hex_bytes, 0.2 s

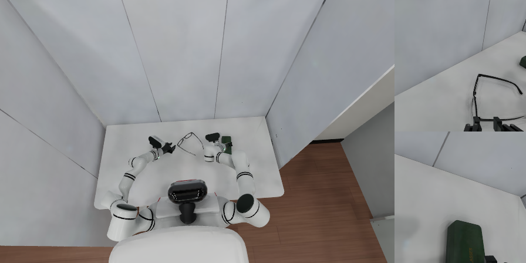R 202 1294 613, 44 72 54, 86 -51 -3, 0. L -176 1245 579, 45 66 60, 80 0 -60, 25. Camera 1363, -1 88 48, 100 1 0

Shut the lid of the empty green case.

8158097FB800800800FFF80080080080080080090C
